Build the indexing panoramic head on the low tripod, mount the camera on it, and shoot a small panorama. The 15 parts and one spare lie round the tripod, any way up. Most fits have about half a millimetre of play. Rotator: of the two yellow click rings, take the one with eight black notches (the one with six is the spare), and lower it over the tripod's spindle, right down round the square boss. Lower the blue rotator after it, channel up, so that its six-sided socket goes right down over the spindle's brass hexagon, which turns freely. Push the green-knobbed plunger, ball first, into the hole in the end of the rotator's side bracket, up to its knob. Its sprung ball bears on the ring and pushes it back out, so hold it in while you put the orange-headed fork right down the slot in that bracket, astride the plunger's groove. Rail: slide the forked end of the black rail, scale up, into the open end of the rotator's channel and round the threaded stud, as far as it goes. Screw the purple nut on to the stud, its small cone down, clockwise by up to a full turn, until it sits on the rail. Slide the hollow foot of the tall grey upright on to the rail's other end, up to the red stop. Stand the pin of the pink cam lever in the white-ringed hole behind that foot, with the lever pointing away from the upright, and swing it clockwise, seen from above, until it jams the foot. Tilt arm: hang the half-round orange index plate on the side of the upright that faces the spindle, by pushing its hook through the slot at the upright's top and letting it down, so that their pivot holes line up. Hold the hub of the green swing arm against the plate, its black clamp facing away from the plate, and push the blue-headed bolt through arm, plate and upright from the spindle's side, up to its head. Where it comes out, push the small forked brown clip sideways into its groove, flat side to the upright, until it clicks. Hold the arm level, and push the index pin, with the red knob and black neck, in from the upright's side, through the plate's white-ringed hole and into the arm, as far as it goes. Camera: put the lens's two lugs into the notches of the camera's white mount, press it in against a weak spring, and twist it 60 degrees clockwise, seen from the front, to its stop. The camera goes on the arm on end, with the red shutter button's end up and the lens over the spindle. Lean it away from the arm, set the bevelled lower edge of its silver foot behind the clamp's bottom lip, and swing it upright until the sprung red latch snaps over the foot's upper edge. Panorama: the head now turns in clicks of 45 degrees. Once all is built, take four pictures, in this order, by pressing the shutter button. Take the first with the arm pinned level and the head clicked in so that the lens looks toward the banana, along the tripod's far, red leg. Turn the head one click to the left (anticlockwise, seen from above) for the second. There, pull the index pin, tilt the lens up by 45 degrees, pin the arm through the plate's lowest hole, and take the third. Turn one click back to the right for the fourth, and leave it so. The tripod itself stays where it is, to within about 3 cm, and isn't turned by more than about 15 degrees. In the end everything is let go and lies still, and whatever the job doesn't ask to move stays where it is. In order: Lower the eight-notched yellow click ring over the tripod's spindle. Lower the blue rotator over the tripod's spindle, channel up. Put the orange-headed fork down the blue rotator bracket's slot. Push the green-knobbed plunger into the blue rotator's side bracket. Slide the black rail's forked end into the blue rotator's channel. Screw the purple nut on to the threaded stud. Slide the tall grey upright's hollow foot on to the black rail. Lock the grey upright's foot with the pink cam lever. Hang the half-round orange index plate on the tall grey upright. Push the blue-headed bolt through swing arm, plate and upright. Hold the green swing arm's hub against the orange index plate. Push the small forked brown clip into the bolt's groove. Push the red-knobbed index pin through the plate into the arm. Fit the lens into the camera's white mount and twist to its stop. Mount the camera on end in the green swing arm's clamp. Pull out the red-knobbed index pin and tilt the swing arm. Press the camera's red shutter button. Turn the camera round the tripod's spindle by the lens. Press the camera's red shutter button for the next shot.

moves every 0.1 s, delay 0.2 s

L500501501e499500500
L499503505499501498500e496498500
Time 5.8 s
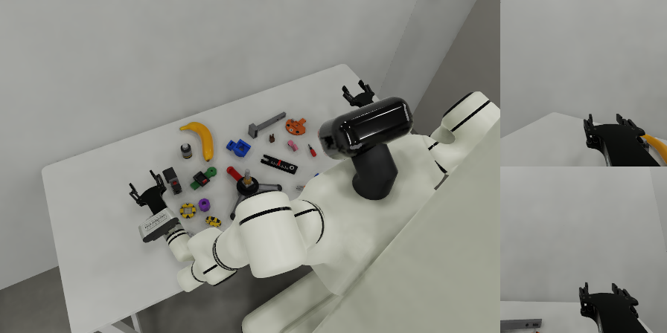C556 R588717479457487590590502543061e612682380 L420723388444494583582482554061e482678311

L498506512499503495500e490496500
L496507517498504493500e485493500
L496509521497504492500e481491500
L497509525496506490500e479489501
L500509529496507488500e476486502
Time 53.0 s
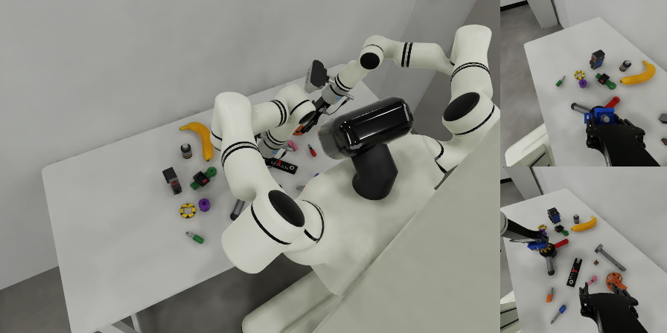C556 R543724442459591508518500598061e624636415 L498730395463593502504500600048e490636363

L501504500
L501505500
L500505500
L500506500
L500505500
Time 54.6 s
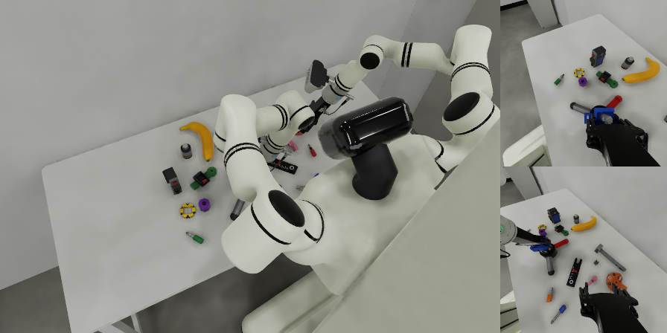C556 R543724442459591508518500598061e624636415 L498735395463593502504500600048e491637363

L500500500500504500490
L500500500500506500490
L500500500500507500490
L500500500500507500490
L500500500500506500490
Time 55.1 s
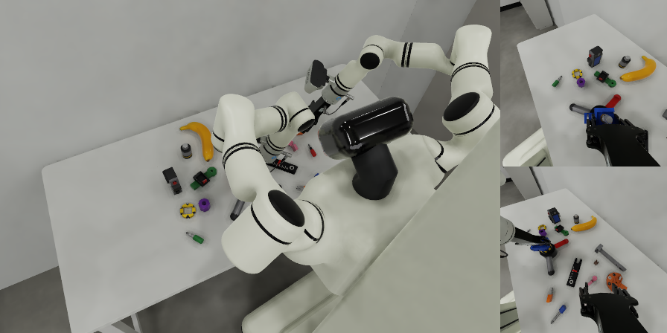C556 R543724442459591508518500598061e624636415 L498735395463593504511500599048e490637363

L500500500500503500490
hold
hold
hold
L500500500500501500514
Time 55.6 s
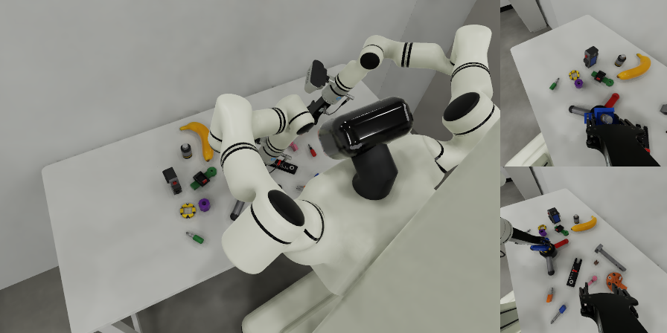C556 R543724442459591508518500598061e624636415 L498735395463593506517500599048e489636363

L500500500500501500511
L500500500500500500509
hold
hold
hold
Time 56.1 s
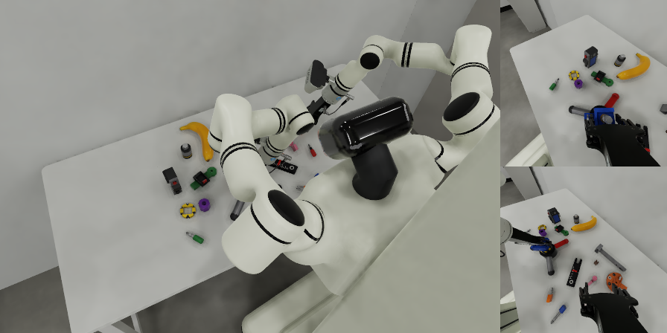C556 R543724442459591508518500598061e625636415 L498735395463593507517500598057e488636363

R500501498499503501500 L504491499
R501502497497506502500 L507482499
R502503495496508502461 L502472498500504499500
R502504493495511503461 L494467496500508499500
R502503493496509503474 L490470498501507499500
R504504493494512503492 L484474497501511498500
R503505492493515504500 L476476494501515498500
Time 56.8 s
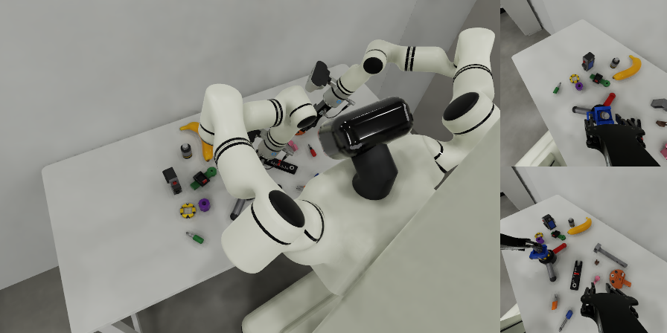C556 R544725439456589508532507595027e627637414 L498724394465593509525500597057e483629362

R503504494496509502500 L480484496501508499500
R503504493495509503500 L481490497502509499500
R502504492493514505500 L479493494502516498500
R505506490492516504500 L470494491502516499500
R504506489492516504500 L469496492502516499500
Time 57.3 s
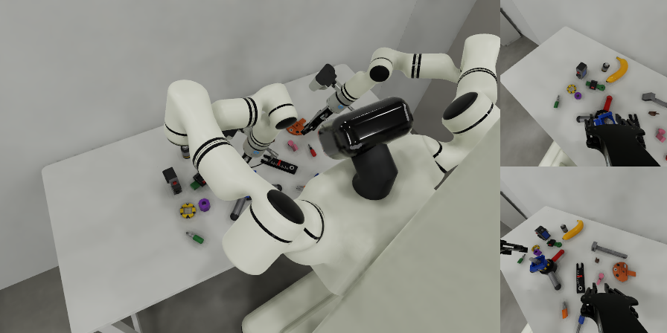C556 R545727436452587509551520584023e631639411 L490716391472594518548498588057e469621355

R503506489491515505500 L470498492502516500500
R503506489491515505500 L469499491503516500500
R503506489490516505500 L470500490503516500500
R503506488491515505500 L469500490504515501500
R504506489491516505500 L470499490504515502500
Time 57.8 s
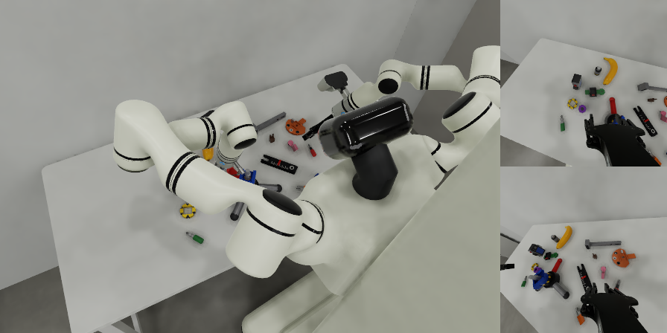C556 R546729431448585510571537560023e637643406 L476715387481594530575494566057e452616337

R503506488490515506500 L470499490504516502500
R503506488490515506500 L470500490504516502500e488493454
R503506488489515505500 L469500489504515503500e492494455
R503506489490514505500 L470502489505513503500
R502505491491512505500 L474503491504511503500
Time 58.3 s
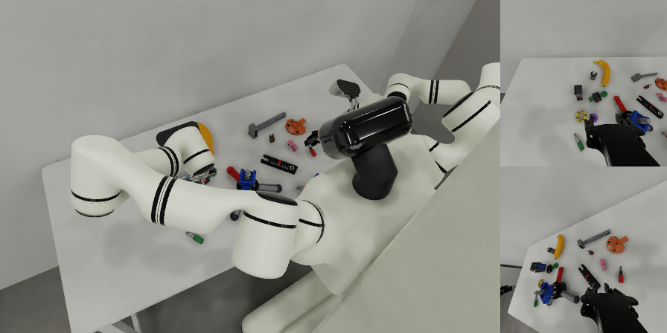C556 R548732426443581512580552530023e642649399 L463715383490590541593494537057e444611316

R502504492493509503500 L480503492503508502500
R501502494495507502500 L485503496503506501500
R500502495496505502500 L488505496502505501500
R501502496496505502500 L491505498502504501500e499509488
R501501497497504502500 L493504498502504501500e499510488
